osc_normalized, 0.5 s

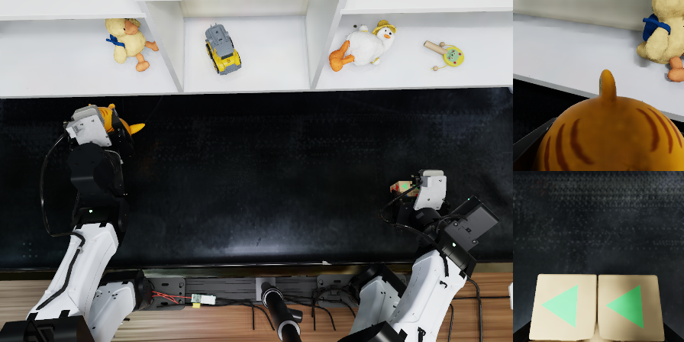R 205 -349 71, 67 1 -75, -2 -100 -3, 49. L 359 309 162, 92 28 -28, 29 -96 0, 59. Camera 58 -2 880, 25 -2 -97, -2 -100 1

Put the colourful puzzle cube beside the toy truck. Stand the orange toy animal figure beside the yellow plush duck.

[-0.001, 0.001, 0.001, 0.006, -0.005, -0.006, 0.51, 0.003, 0.004, -0.011, -0.001, 0.004, 0.001, 0.10]
